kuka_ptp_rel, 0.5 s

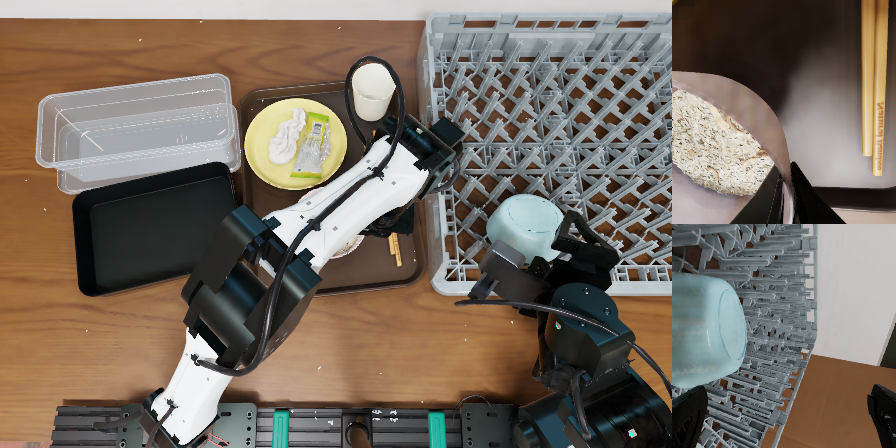R joints 24 26 22 -25 34 -71, 237 -251 196, 89 -23 -39, 37 -13 92, 91. L joints -45 127 105 -77 -7 -40, 300 -9 72, 0 21 -98, -8 -98 -21, 4. Camera 62 33 786, 32 0 -95, 0 -100 0

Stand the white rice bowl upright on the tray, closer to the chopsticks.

L: PTP_REL {A1 -0.08, A2 0.69, A3 -2.80, A4 3.37, A5 0.25, A6 -0.19}
L: GRIP(0.0)
